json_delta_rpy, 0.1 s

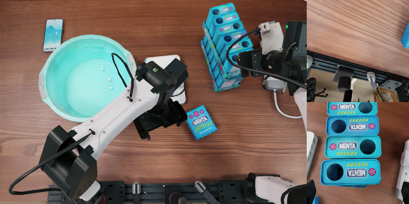R 371 -234 234, 59 17 -79, 26 -96 -1, 88. L 177 26 154, -30 -13 -94, 40 -92 0, 88. Camera 25 43 903, 30 1 -95, -1 -100 -2

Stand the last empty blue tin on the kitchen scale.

{"right": {"position": {"x": -6.5, "y": -12.0, "z": -1.4}, "rotation": {"roll": -0.3, "pitch": -0.2, "yaw": -0.1}, "grip": 1.00}, "left": {"position": {"x": 5.1, "y": -13.5, "z": -4.6}, "rotation": {"roll": 0.0, "pitch": -0.1, "yaw": 0.1}}}
